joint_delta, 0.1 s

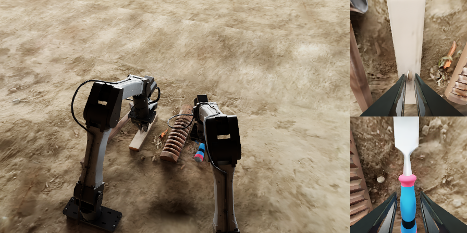R joints 25 129 96 -47 5 25, 431 -49 321, 19 -1 -98, -1 -100 1, 47. L joints -2 125 95 -60 1 -2, 412 215 338, -1 -1 -100, 0 -100 1, 21. Camera -373 -202 1334, 65 23 -72, 33 -94 0

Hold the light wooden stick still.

R501484525467503501501 L498490534455495494501
